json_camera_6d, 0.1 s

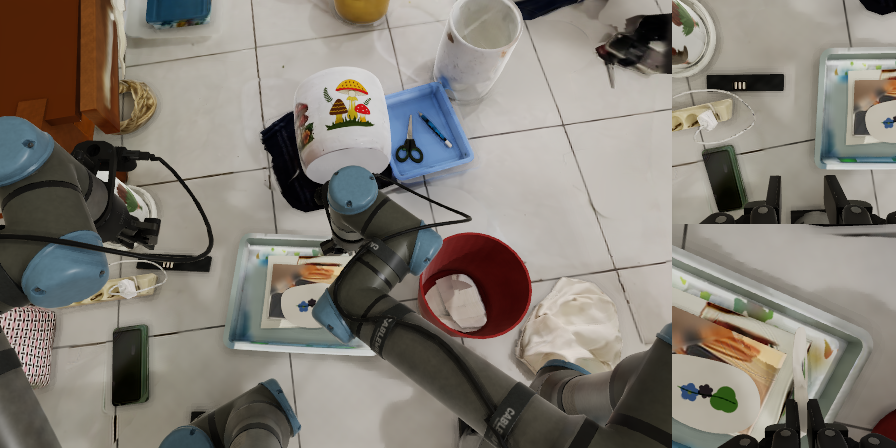R 34 54 961, 4 33 94, 93 -35 9, 8. L -326 30 740, 4 32 95, 100 3 -5, 31. Camera 1117, -4 -33 -94
{"right": {"position": [0.034, 0.054, 0.961], "rotation": [-0.362, -0.875, 0.320, 0.931, -0.353, 0.087], "gripper": 0.008}, "left": {"position": [-0.326, 0.030, 0.740], "rotation": [0.049, -0.946, 0.322, 0.998, 0.035, -0.050], "gripper": 0.031}}

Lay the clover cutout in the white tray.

{"right": {"position": [-0.012, 0.081, 0.982], "rotation": [-0.363, -0.875, 0.321, 0.931, -0.354, 0.087], "gripper": 0.000}, "left": {"position": [-0.326, 0.030, 0.740], "rotation": [0.050, -0.946, 0.320, 0.998, 0.035, -0.051], "gripper": 0.031}}
